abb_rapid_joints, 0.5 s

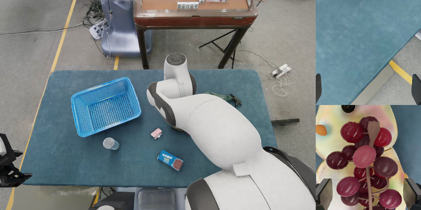R joints 22 31 -6 -105 4 135 125, 614 -67 98, -2 -1 -100, -41 91 0, 68. L joints 24 -40 15 -152 11 112 35, 253 471 309, 0 0 -100, -75 -66 0, 85. Camera 271 -22 872, 36 4 -93, 3 -100 -3
T_ROB_R: MoveAbsJ [21.6,30.8,-5.6,-105.4,3.6,134.7,125.0], vmax, fine, tool0;
T_ROB_R: g_MoveTo 67.5;
T_ROB_L: MoveAbsJ [24.5,-40.5,14.8,-152.4,10.6,112.4,35.4], vmax, fine, tool0;
T_ROB_L: g_MoveTo 84.9;

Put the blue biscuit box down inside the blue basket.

T_ROB_R: MoveAbsJ [21.9,12.1,-3.1,-122.6,0.8,133.8,113.1], vmax, fine, tool0;
T_ROB_R: g_MoveTo 78.4;
